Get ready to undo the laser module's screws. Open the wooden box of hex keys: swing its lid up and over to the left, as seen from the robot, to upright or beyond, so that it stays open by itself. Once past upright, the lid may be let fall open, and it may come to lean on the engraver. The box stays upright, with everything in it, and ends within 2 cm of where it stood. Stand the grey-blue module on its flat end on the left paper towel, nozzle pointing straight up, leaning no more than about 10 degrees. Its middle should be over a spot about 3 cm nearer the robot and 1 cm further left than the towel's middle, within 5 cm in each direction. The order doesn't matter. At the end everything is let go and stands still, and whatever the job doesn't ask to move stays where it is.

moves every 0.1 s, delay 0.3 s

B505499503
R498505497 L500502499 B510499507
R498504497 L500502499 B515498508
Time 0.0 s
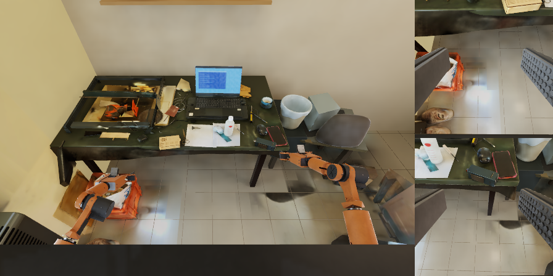C549 R594690391498567574600501503073e602648254 L401707375499570572600502499072e395650237 E500548

R499503498 B518497510
R499503499 B520497511
R499502499 B520496512
R499502499 B520496512
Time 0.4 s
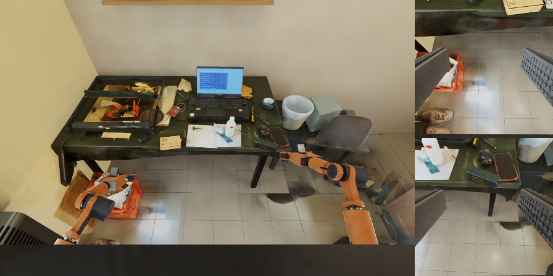C549 R594689391498567574600501503073e602648254 L401707375499570572600502499072e396650237 E500548

B520496512
B520496511
B519497511
B519497512
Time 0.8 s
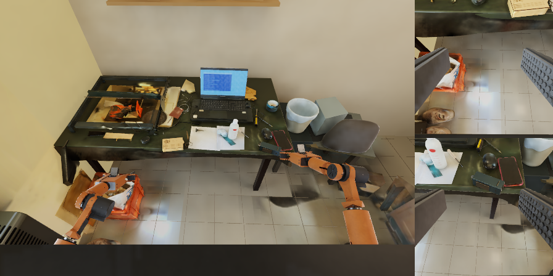C549 R594690391498567574600501503073e602648254 L401707375499570572600502499072e396650237 E500548

B519497512
B520496512
B520496511
B520496511
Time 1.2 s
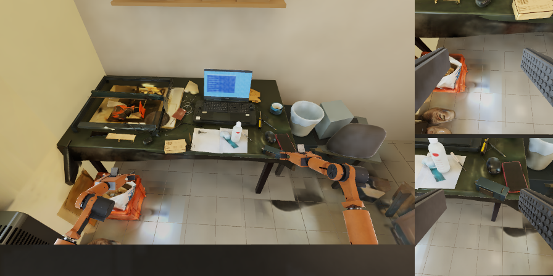C549 R594690391498567574600501503073e602648254 L401707375499570572600502499072e396650238 E500548

B520496512
B520496512
B520496512
B520496512
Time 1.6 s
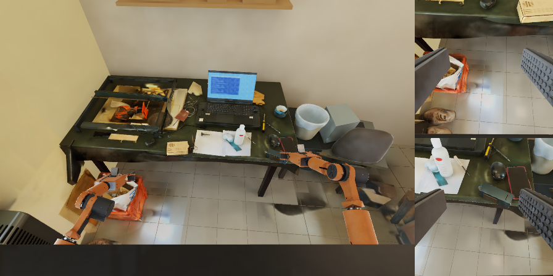C549 R594690391498567574600501503073e602648254 L401707375499570572600502499072e396650237 E500548

B519496511
B519496511
B519496512
B519496512
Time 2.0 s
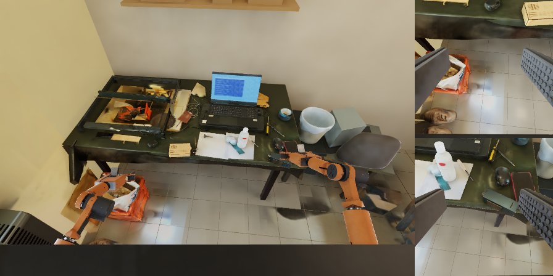C549 R594690391498567574600501503073e602648254 L401707375499570572600502499072e396650237 E500548

B520496512
B520496511
B520496511
B520496511
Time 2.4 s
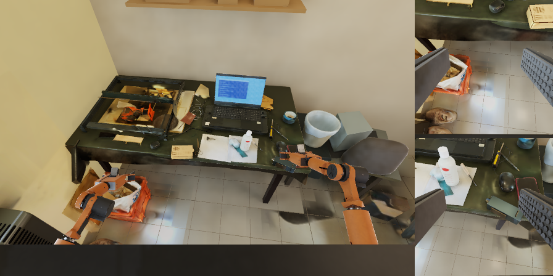C549 R594690391498567574600501503073e602648254 L401707375499570572600502499072e396650238 E500548

B520496512
B519496512
B519496512
B519496512
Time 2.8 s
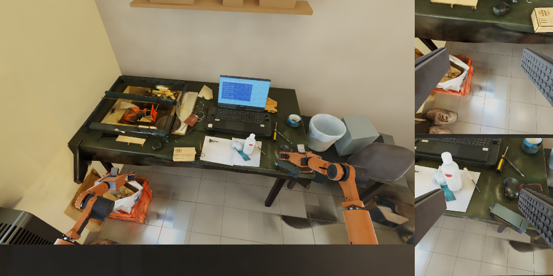C549 R594690391498567574600501503073e602648254 L401707375499570572600502499072e396650237 E500548

B519496512
B520497511
B520497511
B520497512
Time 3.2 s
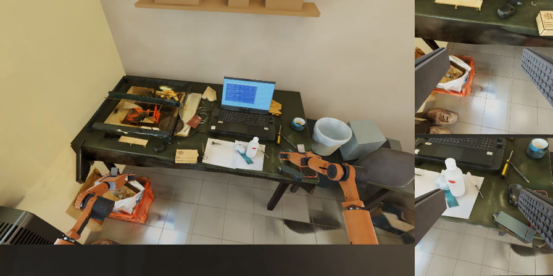C549 R594690391498567574600501503073e602648254 L401707375499570572600502499072e396650238 E500548

B520497512
B520497512
B520497511
B520498511
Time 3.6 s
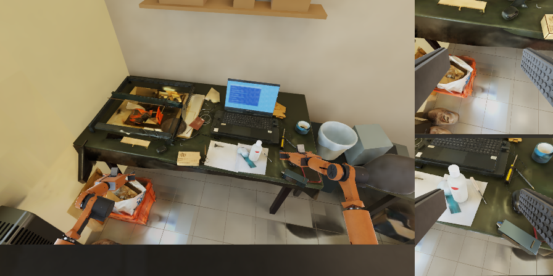C549 R594690391498567574600501503073e602648254 L401707375499570572600502499072e396650238 E500548

B520498511
B520498512
B520498512
B520498512
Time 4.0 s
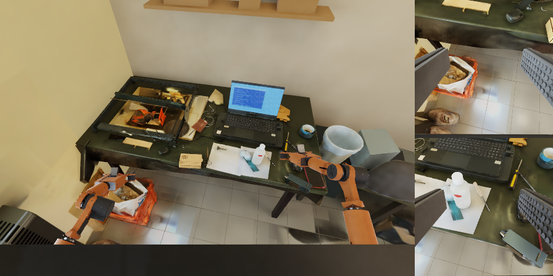C549 R594690391498567574600501503073e602648254 L401707375499570572600502499072e396650237 E500548

B520499512
B520499511
B520499511
B520498512
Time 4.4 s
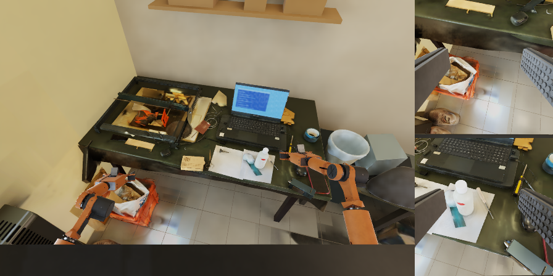C549 R594690391498567574600501503073e602648254 L401707375499570572600502499072e396650238 E500548

B520498512
B520498512
B520499511
B520499511
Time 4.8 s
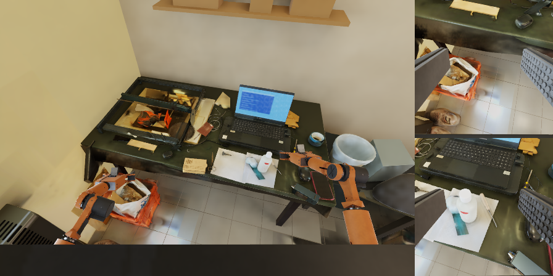C549 R594690391498567574600501503073e602648254 L401707375499570572600502499072e396650238 E500548

B520499512
B520498512
B520498512
B520498511
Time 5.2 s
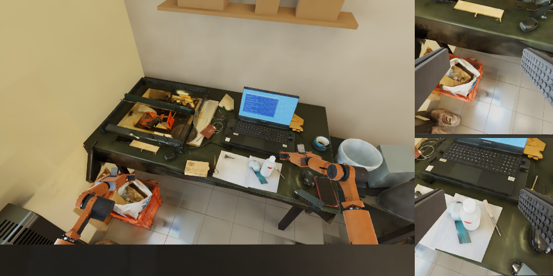C549 R594690391498567574600501503073e602648254 L401707375499570572600502499072e396650237 E500548

B520498511
B520499511
B520499512
B520499512
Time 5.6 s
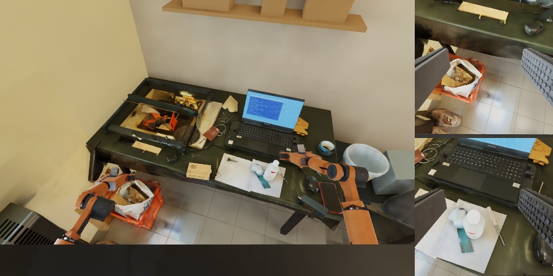C549 R594690391498567574600501503073e602648254 L401707375499570572600502499072e396650237 E500548

B520498512
B520498512
B520498512
B520498511
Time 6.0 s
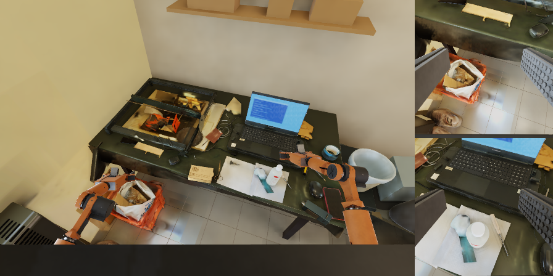C549 R594690391498567574600501503073e602648254 L401707375499570572600502499072e396650237 E500548

B520498511
B520498511
B520499512
B520499512
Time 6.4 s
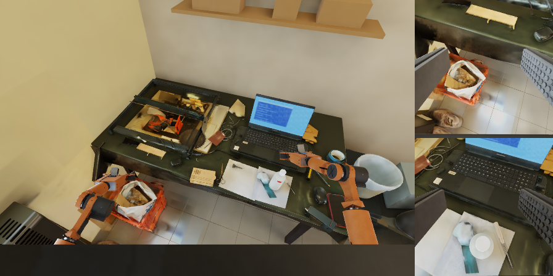C549 R594690391498567574600501503073e602648254 L401707375499570572600502499072e396650237 E500548

B520499512
B520498512
B520498511
B520498512
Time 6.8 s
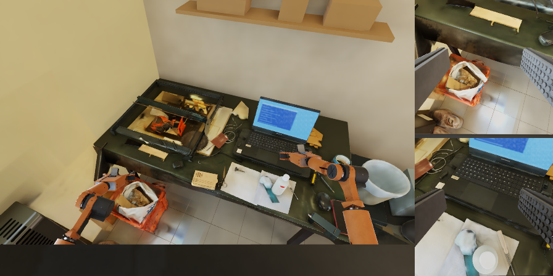C549 R594690391498567574600501503073e602648254 L401707375499570572600502499072e396650237 E500548

B520498511
B520498512
B520498512
B520498512
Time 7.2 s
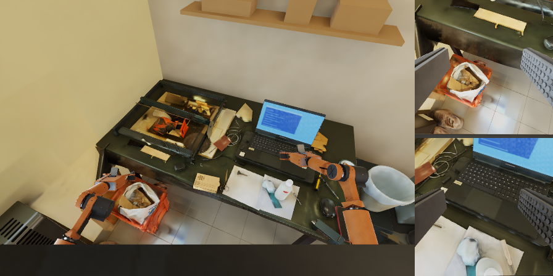C549 R594690391498567574600501503073e602648254 L401707375499570572600502499072e396650237 E500548

B520498512
B520498511
B520498511
B520499511
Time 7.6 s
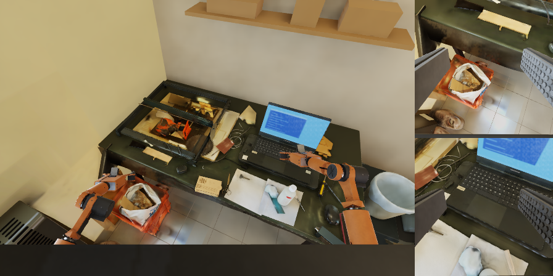C549 R594690391498567574600501503073e602648254 L401707375499570572600502499072e396650237 E500548

B520499512
B520499512
B520498512
B520498511
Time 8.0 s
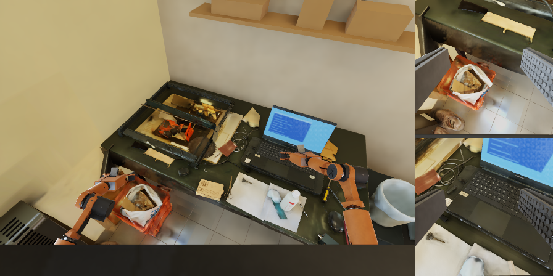C549 R594690391498567574600501503073e602648254 L401707375499570572600502499072e396650237 E500548

B520498512
B520498512
B521498512
B521498512
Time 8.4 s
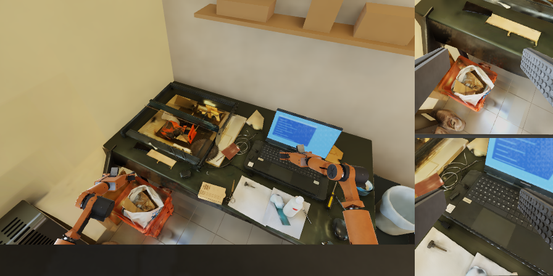C549 R594690391498567574600501503073e602648254 L401707375499570572600502499072e396650237 E500548

B521498511
B520498511
B520498511
B520498512
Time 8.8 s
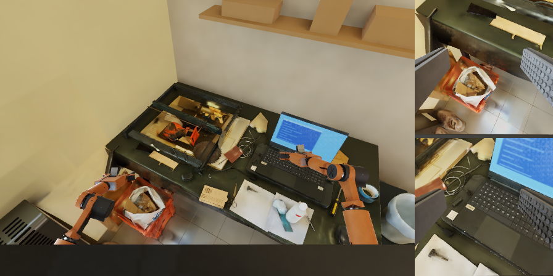C549 R594690391498567574600501503073e602648254 L401707375499570572600502499072e396650237 E500548

B520498512
B520498512
B520498512
B515499508
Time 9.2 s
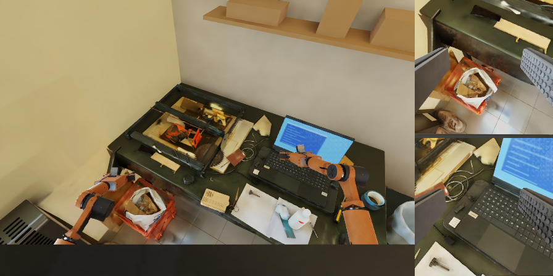C549 R594690391498567574600501503073e602648254 L401707375499570572600502499072e396650238 E500548

B510499505
B506500503
hold
hold
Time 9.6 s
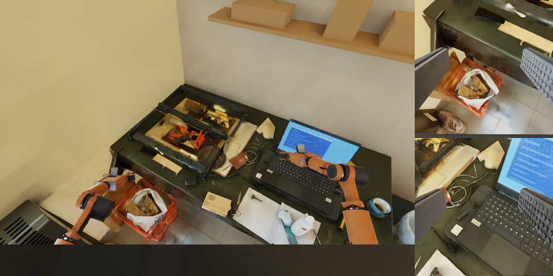C549 R594690391498567574600501503073e602648254 L401707375499570572600502499072e396650237 E500548

hold
hold
hold
R493507492499495500494
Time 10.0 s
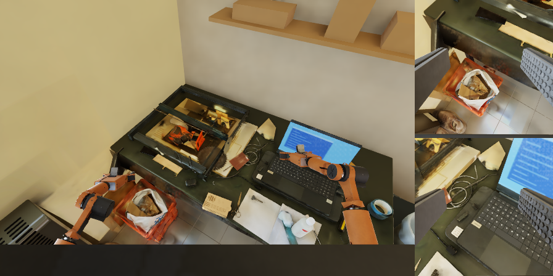C549 R594690391498567574600501503073e602648253 L401707375499570572600502499072e396650237 E500548

R485513485498491500494
R475523476497485500485
R466531468496480499489
R463535463496478499481
R461536461496476499488
R461536461496477499481
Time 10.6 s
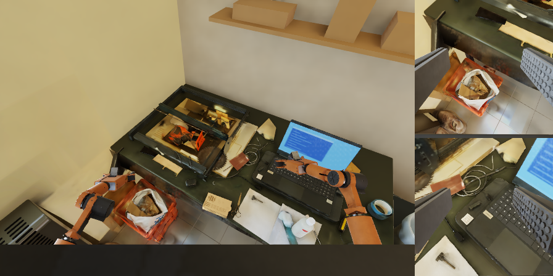C549 R584697384485570570598500522060e607648250 L401707375499570572600502499072e396650237 E500548

R462536462496477498489
R461535462496476498482
R460536462496477498489
R462534463496478497483
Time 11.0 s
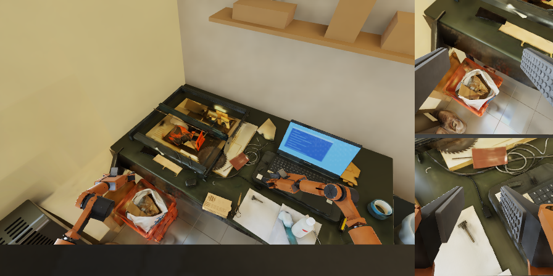C549 R567713367464574556583499555036e614647245 L401707375500570572600502499072e396650237 E500548

R465533465497478497490
R469526472498482498490
R473522475498485498500
R481516482499489498492
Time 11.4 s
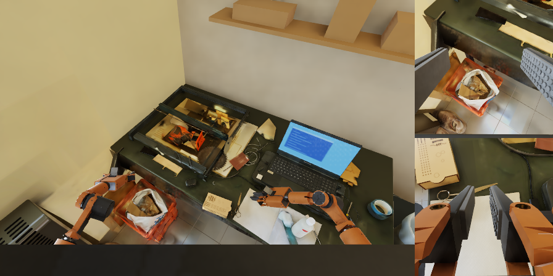C549 R553727353452579539562499578016e614647247 L401707375500570572600502499072e396650237 E500548

R486512488499493499500
R493506494500496499500
R498501498
hold
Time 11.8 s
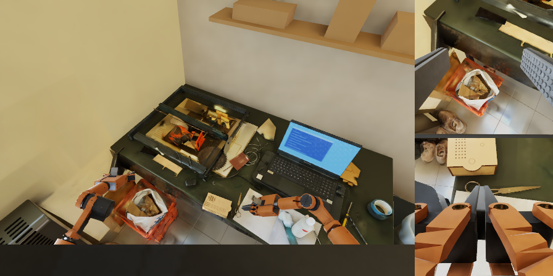C549 R542737342447581524541499591000e610648251 L401707375500570572600502499072e396650237 E500548

hold
R494510502
R489519503
R484524503
R483526504500499501500
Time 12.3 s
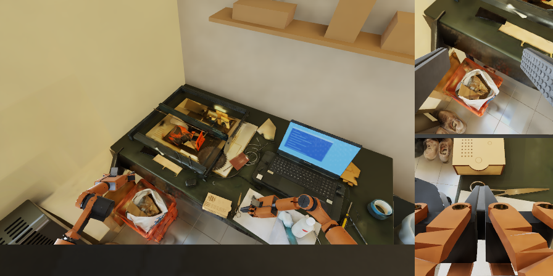C549 R540739341447582523539499592000e608648253 L401707375500570572600502499072e396650237 E500548

R483519504
R485511505
R487505504
R487500505
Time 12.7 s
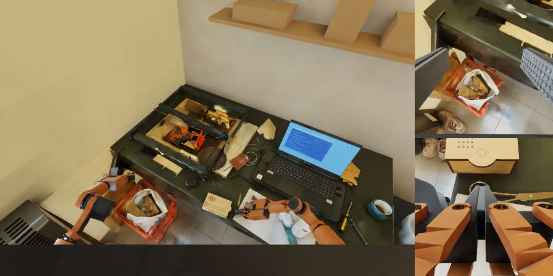C549 R534750342447582522538499593000e601648257 L401707375500570572600502499072e396650237 E500548

R493500503
R498500501
hold
hold
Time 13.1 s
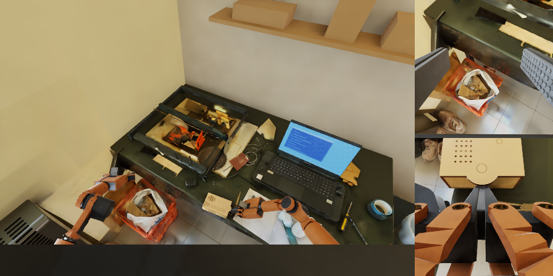C549 R528751344446581523538499593000e596647261 L401707375500570572600502499072e396650237 E500548

hold
R500493500
R499486500
R498480501500500501500
R497476501501500503500
R492469503503500506500
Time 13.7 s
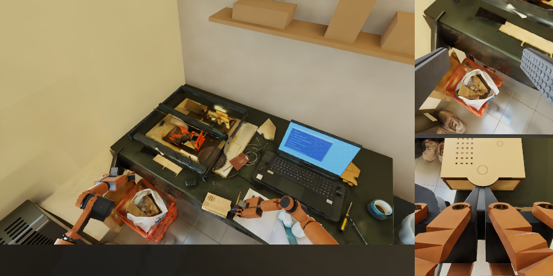C549 R528750344446581522538500593000e596647261 L401707375500570572600502499072e396650237 E500548

R486463505503500508500
R478465509503500508500
R472469511503500508500
R466475513503500508500
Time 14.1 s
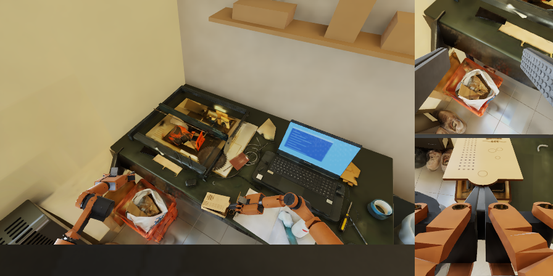C549 R525737345441577524538500593000e599648257 L401707375500570572600502499072e396650237 E500548

R461481515503500509500
R459488517504500509500
R457493517504500509500
R461497514502500507500
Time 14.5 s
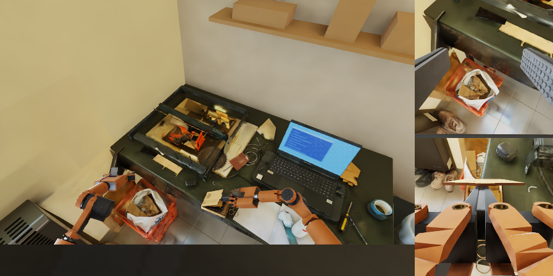C549 R513725350432568528538500593000e596648258 L401707375500570572600502499072e396650237 E500548

R466500513501500506500
R475501510501500503500
R482501507
R492501503
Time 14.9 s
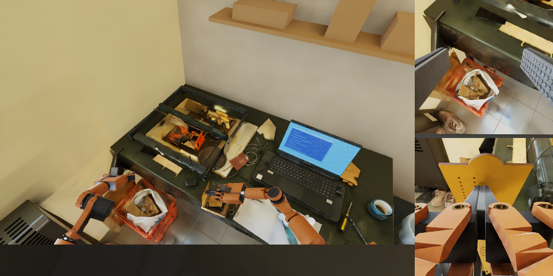C549 R496723357425559530537499593000e584646264 L401707375500570572600502499072e396650237 E500548

R498499502
hold
hold
hold
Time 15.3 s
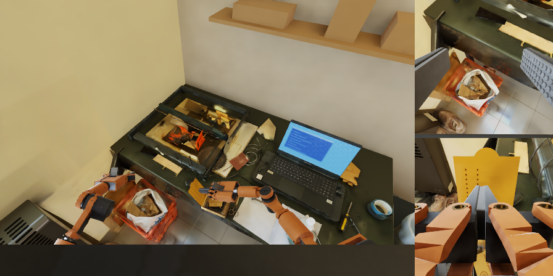C549 R490724359424557531537500593000e578644268 L401707375500570572600502499072e396650237 E500548

hold
hold
hold
R509499492499501498514
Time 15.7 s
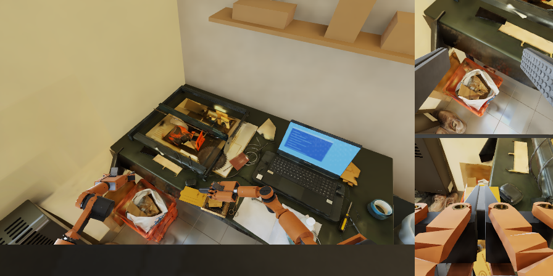C549 R490724359424557531537500593000e579644267 L401707375500570572600502499072e396650237 E500548

R517498485498502496507
R531499473497503492513
R540499465496504490506
R548498459496504488517
R551497456495504487513
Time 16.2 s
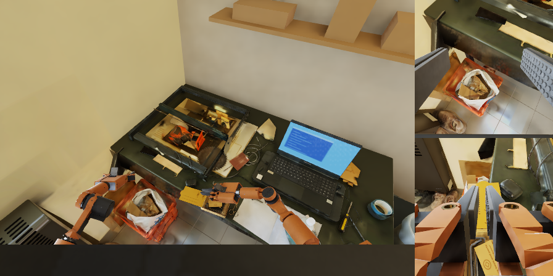C549 R494722355427561532541501591007e584647261 L401707375500570572600502499072e396650237 E500548

R550495457495504487520
R552497456494505487513
R552495457494505488520
R553497456493505487513
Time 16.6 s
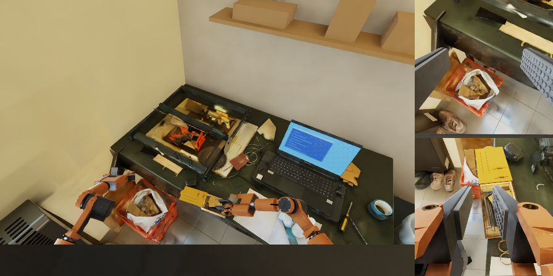C549 R514720338441574531547501588025e598650244 L401707375500570572600502499072e396650238 E500548

R553498458492505487521
R555497460492506488514
R557499462492506488522
R558500462492506487514
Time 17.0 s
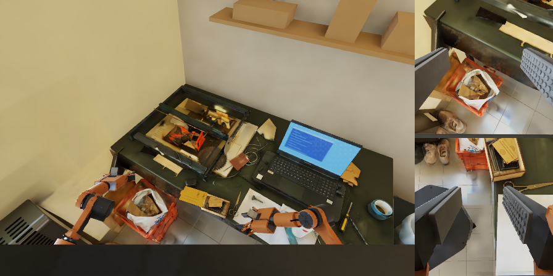C549 R536718319458587526554500584047e608649230 L401707375500570572600502499072e396650238 E500548

R558501466491506487510
R559502467490506488500
R561503470490506488500
R561505471490506488500
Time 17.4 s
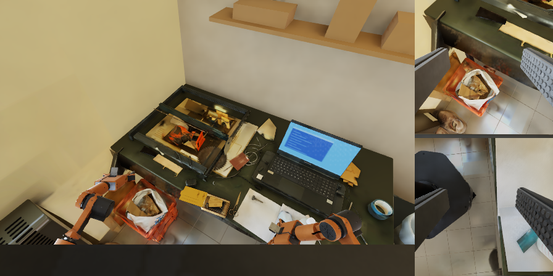C549 R560717302477596518561500579069e617646222 L401707375500570572600502499072e396650238 E500548

R563507475489506488500
R564508477489506488500
R563508479489507488500
R564508480488507488500
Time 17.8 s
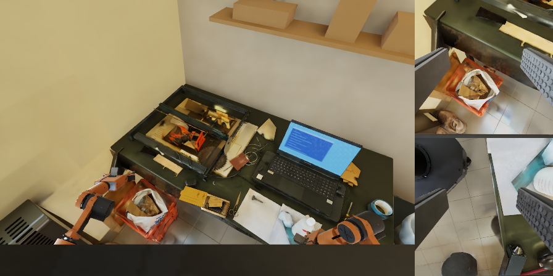C549 R582719291493600506568500574070e625643219 L401707375500570572600502499072e396650238 E500548

R558507482489506490500
R554507483490506491500
R545506486492505493500
R536504489493504494500
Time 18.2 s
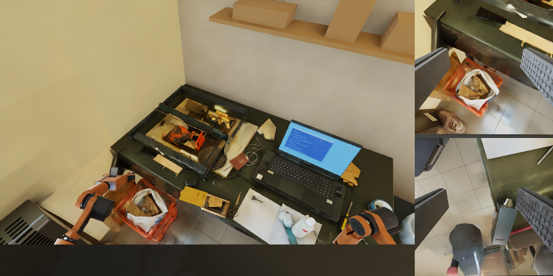C549 R612723280512598486575500566070e632640222 L401707375500570572600502499072e396650238 E500548

R526503492495503496500
R518502495496501497500
R509501497
R502500500
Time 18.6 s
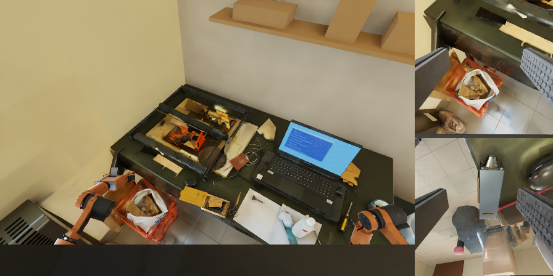C549 R630725275520594473579500561070e637638224 L401707375500570572600502499072e396650238 E500548

hold
hold
R503508496
R506517493
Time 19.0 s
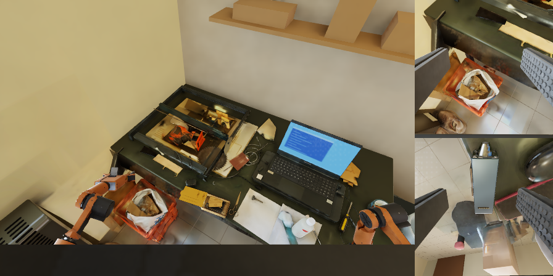C549 R633725274522593471580500560070e638638226 L401707375500570572600502499072e396650238 E500548

R510526489500501500500
R512532486
R510531487
R508528489
R507525491
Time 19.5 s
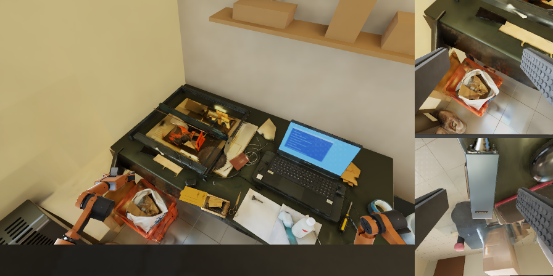C549 R637734271522593471580500560070e637638223 L401707375500570572600502499072e396650238 E500548

R506524491
R504519494
R503513496
R501506498501500500460
